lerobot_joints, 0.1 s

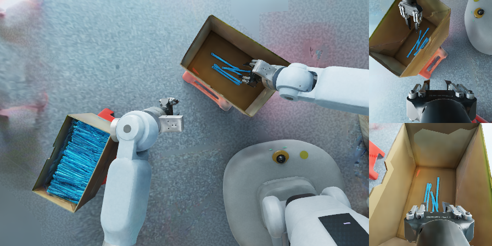R joints 31 80 -90 78 110 -31 16, 542 122 452, 26 35 -90, 79 -61 -1, 39. L joints -68 -20 107 -94 -24 4 66, 455 368 606, 10 -23 -97, -98 16 -14, 36. Camera 478 250 1515, -9 11 -99, -19 -98 -10
{"right_j1.pos": 30.6, "right_j2.pos": 80.5, "right_j3.pos": -90.4, "right_j4.pos": 77.9, "right_j5.pos": 110.3, "right_j6.pos": -31.1, "right_j7.pos": 15.8, "right_grip.pos": 38, "left_j1.pos": -68.4, "left_j2.pos": -19.8, "left_j3.pos": 107.0, "left_j4.pos": -94.1, "left_j5.pos": -24.0, "left_j6.pos": 4.1, "left_j7.pos": 65.9, "left_grip.pos": 34}

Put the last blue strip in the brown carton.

{"right_j1.pos": 32.1, "right_j2.pos": 78.9, "right_j3.pos": -89.9, "right_j4.pos": 80.6, "right_j5.pos": 110.8, "right_j6.pos": -31.0, "right_j7.pos": 16.8, "right_grip.pos": 39, "left_j1.pos": -68.4, "left_j2.pos": -19.8, "left_j3.pos": 107.0, "left_j4.pos": -94.1, "left_j5.pos": -24.0, "left_j6.pos": 4.1, "left_j7.pos": 65.9, "left_grip.pos": 35}
